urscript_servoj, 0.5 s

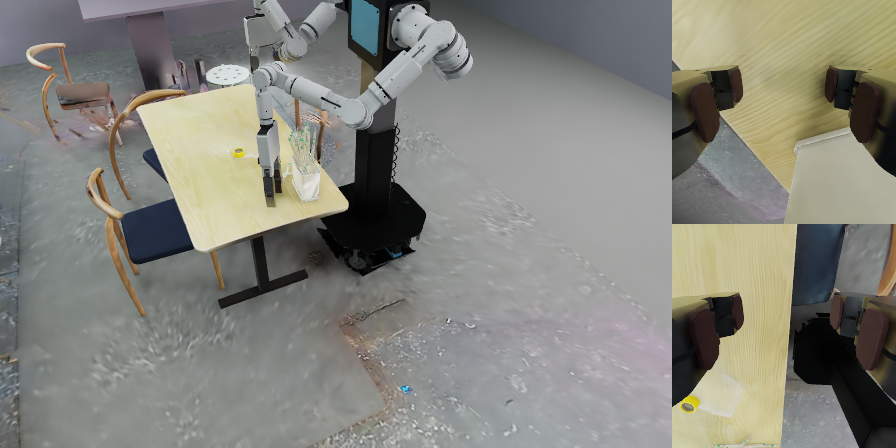R joints 152 -109 -63 -99 121 -142 -143, 353 -433 169, -1 0 -100, -100 -2 1, 101. L joints -139 -96 146 -67 -28 108 -19, 597 264 29, 5 19 -98, -56 -81 -18, 102. Camera 1020 1642 1186, -33 -66 -67, -90 44 0
servoj([2.6614, -1.8942, -1.1029, -1.7258, 2.1147, -2.4779, -2.4938]) # right
rq_move(0) # right
servoj([-2.4338, -1.6723, 2.5419, -1.1623, -0.4914, 1.8778, -0.3339]) # left
rq_move(0) # left

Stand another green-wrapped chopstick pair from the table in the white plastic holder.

servoj([-2.4383, -1.6891, 2.5433, -1.1495, -0.4974, 1.8834, -0.3407]) # left
rq_move(2) # left
